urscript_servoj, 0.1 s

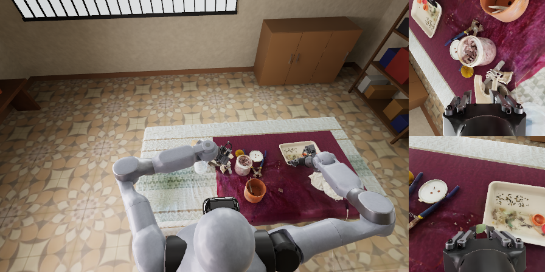R joints -108 -15 50 79 86 -28 -25, 539 -539 64, 53 14 -84, 26 -96 0, 22. L joints -34 -65 63 -99 -1 29 54, 542 -110 180, 43 -38 -82, -56 60 -57, 39. Camera -116 49 1173, 63 -4 -77, -7 -100 -1
servoj([-1.8937, -0.2626, 0.8810, 1.3819, 1.5089, -0.4942, -0.4438]) # right
rq_move(194) # right
servoj([-0.5940, -1.1384, 1.0978, -1.7207, -0.0158, 0.5121, 0.9364]) # left
rq_move(143) # left

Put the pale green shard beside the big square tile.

servoj([-1.6243, -0.0367, 0.7923, 1.5313, 1.1119, -0.5575, -0.6647]) # right
rq_move(210) # right
rq_move(140) # left
